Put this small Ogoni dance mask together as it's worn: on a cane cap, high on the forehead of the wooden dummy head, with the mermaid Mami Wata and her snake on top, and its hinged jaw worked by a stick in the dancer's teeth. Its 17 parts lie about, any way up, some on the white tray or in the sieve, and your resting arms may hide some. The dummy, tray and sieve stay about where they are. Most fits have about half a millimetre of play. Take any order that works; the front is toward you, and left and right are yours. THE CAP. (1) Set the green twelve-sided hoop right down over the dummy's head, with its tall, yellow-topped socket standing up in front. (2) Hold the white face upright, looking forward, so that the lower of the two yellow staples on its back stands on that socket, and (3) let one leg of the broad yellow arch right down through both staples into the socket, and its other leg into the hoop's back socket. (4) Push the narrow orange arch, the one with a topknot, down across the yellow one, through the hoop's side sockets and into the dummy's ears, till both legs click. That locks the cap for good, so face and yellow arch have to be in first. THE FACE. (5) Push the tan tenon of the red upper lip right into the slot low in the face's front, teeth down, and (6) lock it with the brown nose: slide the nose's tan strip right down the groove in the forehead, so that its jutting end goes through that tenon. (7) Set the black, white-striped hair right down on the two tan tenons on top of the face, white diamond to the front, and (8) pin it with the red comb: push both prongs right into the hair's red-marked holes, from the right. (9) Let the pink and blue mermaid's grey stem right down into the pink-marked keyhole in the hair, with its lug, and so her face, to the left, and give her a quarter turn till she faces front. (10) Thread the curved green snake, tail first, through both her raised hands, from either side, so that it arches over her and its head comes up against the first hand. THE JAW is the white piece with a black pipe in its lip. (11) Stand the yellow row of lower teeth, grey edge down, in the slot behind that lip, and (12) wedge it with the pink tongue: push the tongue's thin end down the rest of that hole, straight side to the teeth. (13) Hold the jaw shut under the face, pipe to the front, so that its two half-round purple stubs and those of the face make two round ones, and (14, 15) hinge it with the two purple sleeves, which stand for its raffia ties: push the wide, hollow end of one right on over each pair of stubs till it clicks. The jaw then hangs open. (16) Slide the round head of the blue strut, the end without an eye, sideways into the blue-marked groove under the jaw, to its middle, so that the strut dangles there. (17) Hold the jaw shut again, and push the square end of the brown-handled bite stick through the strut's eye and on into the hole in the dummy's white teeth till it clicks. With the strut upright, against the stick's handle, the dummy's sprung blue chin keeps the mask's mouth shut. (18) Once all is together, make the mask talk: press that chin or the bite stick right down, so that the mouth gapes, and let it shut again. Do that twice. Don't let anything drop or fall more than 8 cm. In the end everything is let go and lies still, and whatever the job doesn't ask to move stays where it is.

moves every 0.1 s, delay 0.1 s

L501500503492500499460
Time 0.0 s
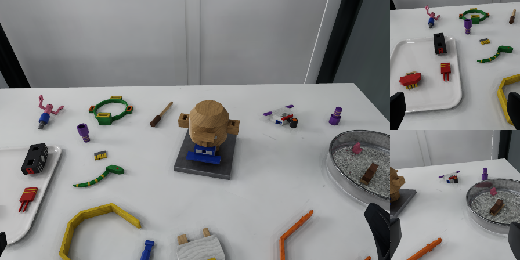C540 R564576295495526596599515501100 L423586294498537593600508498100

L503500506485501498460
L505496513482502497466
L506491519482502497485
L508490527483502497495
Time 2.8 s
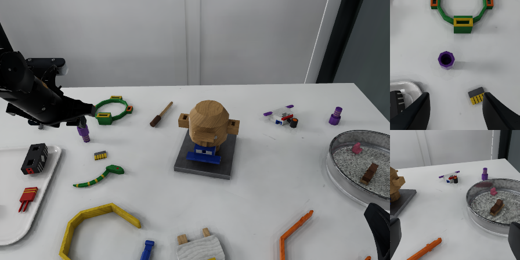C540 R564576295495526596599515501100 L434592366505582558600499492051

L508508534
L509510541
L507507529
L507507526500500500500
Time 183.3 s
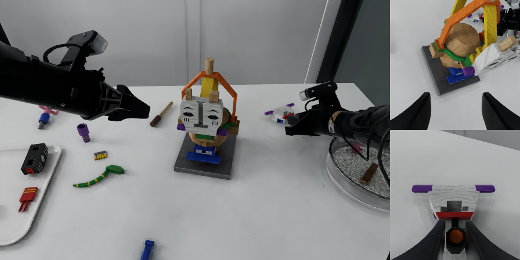C540 R562610387465552578591501541017 L476568342565557550574468440049

R494472474490520492490
R493478465487520492490
R492485458486517494490
R491489456486515495490
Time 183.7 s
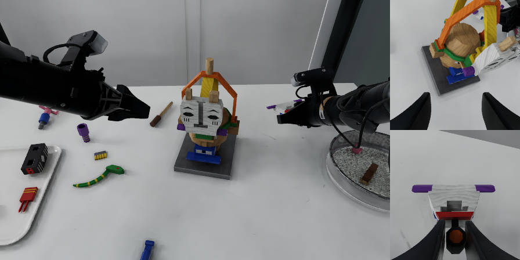C540 R559601380486563576598495521017 L476568342565557550574468440049

R492493461488512497490
R492495460488510498490
R490495458488508498490
R490496456488507498490
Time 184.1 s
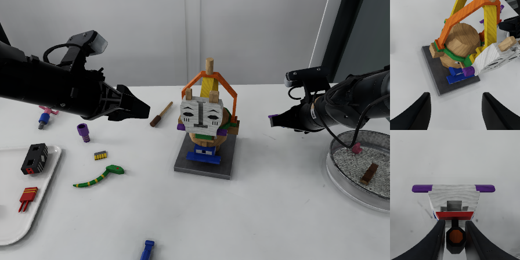C540 R555598366500575566600493507017 L476568342565557550574468440049

R489497455488506499490
R489497454489505500490
R489498455489505500490
R489499455489504500490
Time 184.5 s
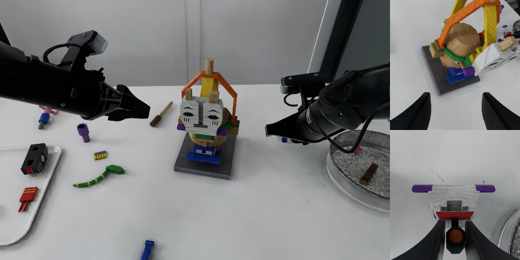C540 R551596354504582557600493502017 L476568342565557550574468440049

R489499454489503501490
R489499454489503502490
R489500454489503502490
R489501454489502502490
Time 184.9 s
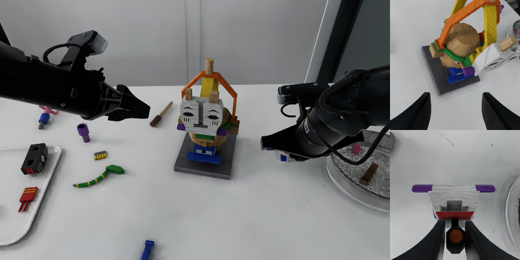C540 R546595340505588547600495498017 L476568342565557550574468440049

R490502455489502503490
R491505455487503504490
R492507457486504504490
R493508462487503503490
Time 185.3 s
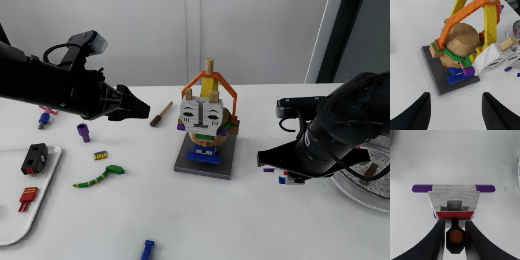C540 R542595326503594535600499495017 L476568342565557550574468440049

R496506474491502501490
R499510481490504501490
R500513485489505500490
R501515487488506500490
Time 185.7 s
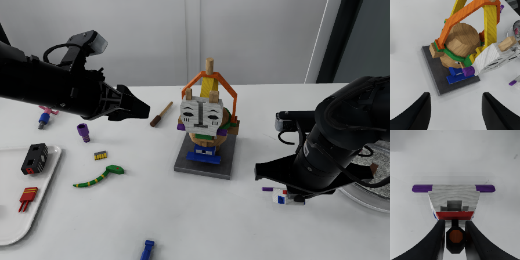C540 R540598317501598522599501490017 L476568342565557550574468440049

R501514492492504500490
R501511497496502500490
R502510499
R502510500
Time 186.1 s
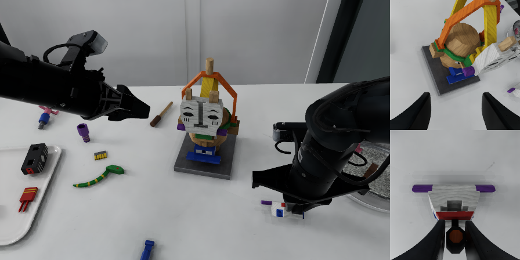C540 R539601316502599515599500487017 L476568342565557550574468440049

R503511500
R503512499
R504510499
R504507499
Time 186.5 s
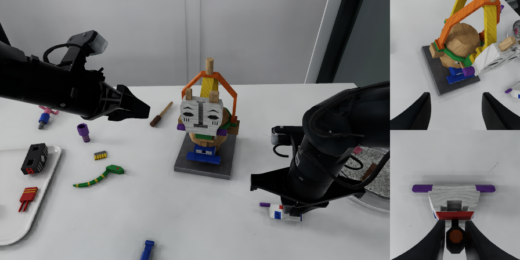C540 R539603316501599515599501487017 L476568342565557550574468440049

R504505499
R504504499
R504504498
R503503499
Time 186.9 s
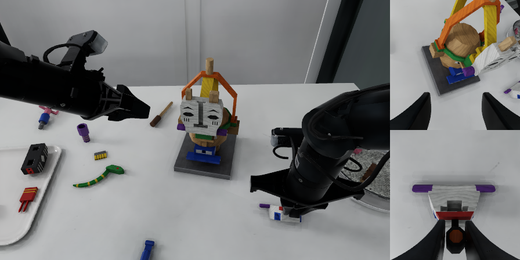C540 R539604316501599515599501486017 L476568342565557550574468440049

R502502500
R502501500500500499517
R502501500500499499517
R502501500500499499513
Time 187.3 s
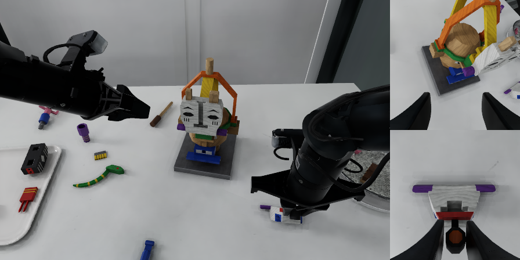C540 R539604316501599515599501486025 L476568342565557550574468440049

hold
hold
hold
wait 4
R499489498 L507504493497499501484
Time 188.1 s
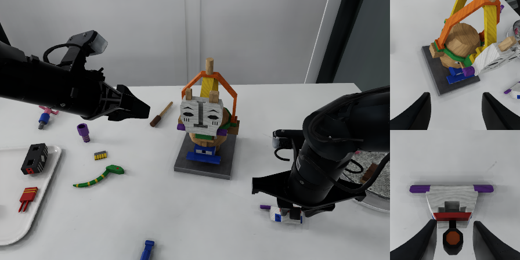C540 R540605316502599515599500486032 L476568342565557550574468440049

R499479496 L514508485493499501484
R499475497504498500500 L524512478491501501493
R498474500507495501500 L529513475492502502500
R498478502509494501500 L529513476493503502500
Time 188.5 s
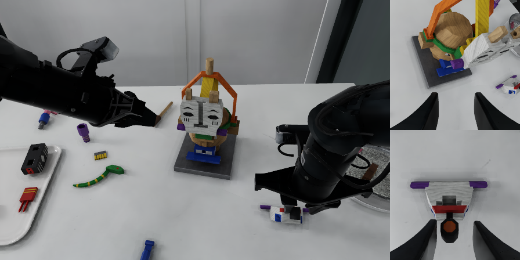C540 R540599315502598517599500487032 L483571337566562543573463442034

R504483510511493500500 L529515476493504502500
R510487518514493499500 L530517476493505503500
R513488525516493498500 L532519476493506503500
R510491519512495499500 L522514485495504502500
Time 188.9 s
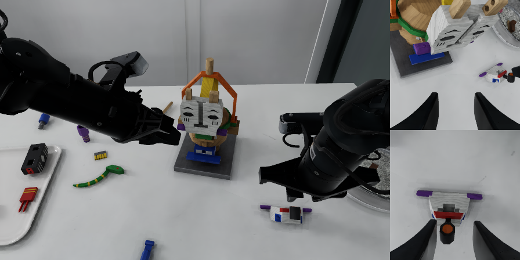C540 R542596318501596528600501494032 L492574329567566535570459442034

R513492524511497498500 L522511487496504502500
R518493530511498497500 L526511486496505502500
R523494536513498496500 L532513482495506502500
R517495529510498497500 L525512485496505502500
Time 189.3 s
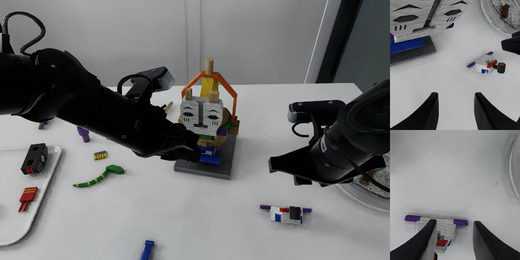C540 R547594326502592539600499497032 L501578324568569527568457440034

R517496530510498498500 L525512486496505502500
R519496533510499497500 L529513485495505502500
R523496539511499497500 L534515483494506502500
R517495531509499498500 L526512485495505502500
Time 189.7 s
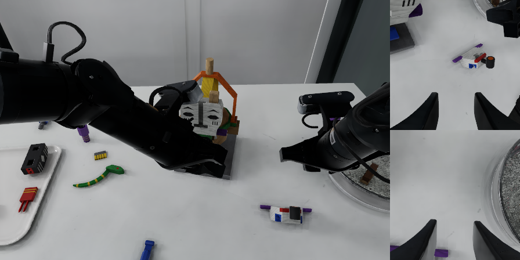C540 R554595335505588548600495498032 L510581319568571519565454439034

R517494532509499498500 L526513486495505502500
R520495534510499498500 L530513487494505502500
R524495539512499498500 L535515486493506502500
R518495531510499499500 L527513488495505502500
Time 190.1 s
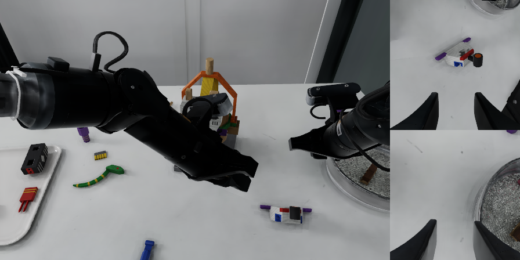C540 R561596345507583555600493498032 L520585315568573511562451439034

R518495531510499499500 L526513491495504502500
R520496534510498500500 L528513495494503502500
R525496539511498500500 L533514496493503502500
R519495531509498500500 L525512496494502502500
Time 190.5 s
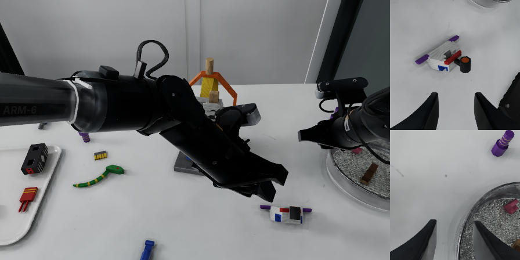C540 R569597355508578563600492498032 L530589314567574504561448440034

R518496530509497500500 L519510498495501502500
R521497532510496500500 L516509502495499502500
R525498537511495501500 L517508504495498501500
R518496528509496501500 L512507502496499501500
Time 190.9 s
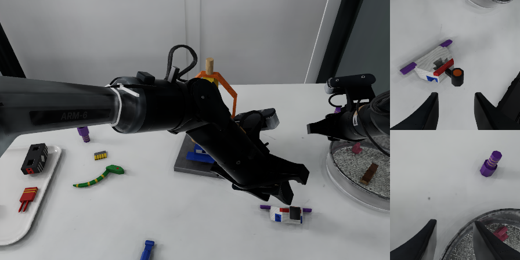C540 R577600365505571570600492500032 L537592315566575499562444445034

R518497528509495503500 L506505499
R520498531510494503500 L502503497
R524500535511493504500 L501502497
R516498524508495503500 L501502498
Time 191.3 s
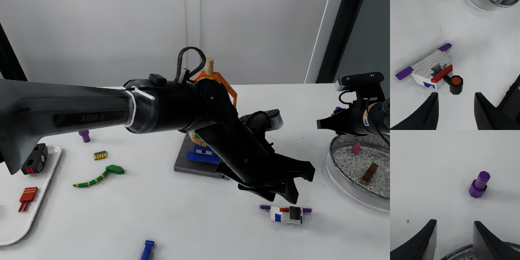C540 R584602374499565576600495506032 L539593315566575498563443447034

R513497521508494503500 L501502498
R512497520508493503500
R513497521508492504500
R512497519507493504500
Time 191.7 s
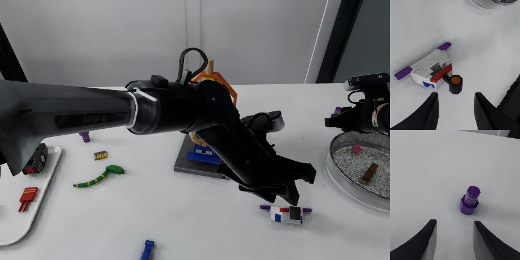C540 R589604380491560580599498513032 L539594315566575498563444446034

R509496516506494503500
R505495511505496502500
R504494510505496502500
R505495509505494502500
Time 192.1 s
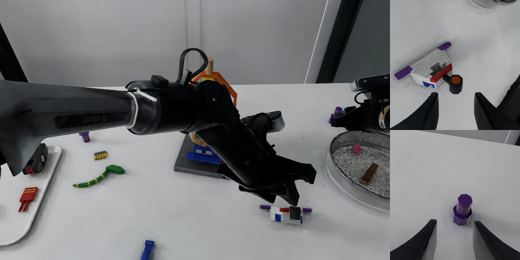C540 R591605383485556581598500518032 L539594315566575498563444446034

R506495510505493503500
R506495509505492503500
R505495509505492503500
R503495508505494502500
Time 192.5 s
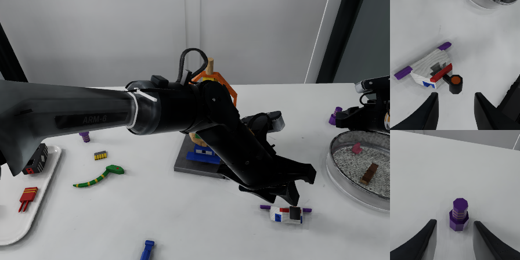C540 R593606385476553581596502527032 L539594315566575497563444446034

R502494506504497502500
R501493505503499501500
R501492504
R501492504
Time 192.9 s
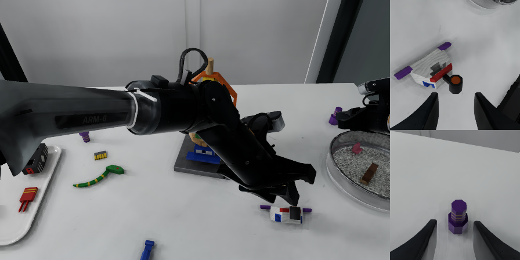C540 R594607385473551582596503529032 L539594315566575497563444446034

R501492504
R501492504
R501493503
R501495502
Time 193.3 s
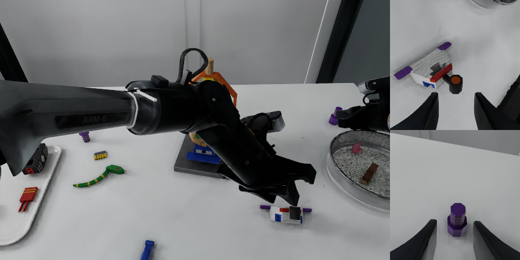C540 R594606386473551582596503529032 L539594315566575497563444446034

R501496501
R501497501
R500498500
R500498500
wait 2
R499502508500498500500 L504507498501499500500
R498505515499496500500 L508513496
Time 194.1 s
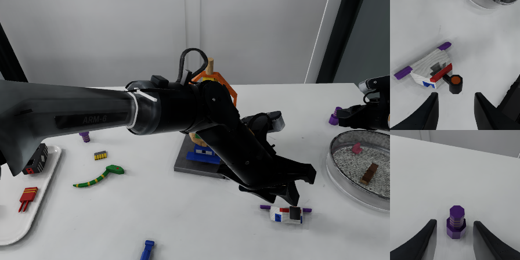C540 R594605386473550582596502530032 L539594315566575497563444446034

R497508516499495500500 L509515496
R494514513498496500500 L508515499
R492515510498497500500 L507513501
R493513508498498500500 L507510502
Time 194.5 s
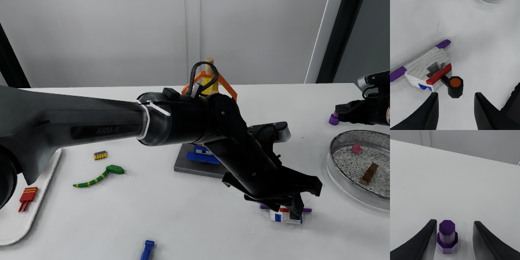C540 R595605392471549582595502532032 L541599313565576497563445446034

R492513507498498500500 L508506502
R493515506497499499500 L509504502
R494514506497499499500 L509502503502499498500
R495512506 L508501503502499498500
